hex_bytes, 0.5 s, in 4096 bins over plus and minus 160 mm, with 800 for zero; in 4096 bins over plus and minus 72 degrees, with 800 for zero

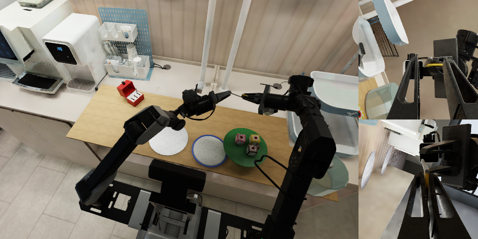R 267 567 517, -83 30 48, -38 34 -86, 2. L 203 573 538, 92 -17 35, -3 -93 -38, 21. Camera 904, 0 82 58, 100 0 0

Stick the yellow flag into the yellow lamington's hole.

8A682778F81294259FFFF9DD6B227B8DC7988C6C27
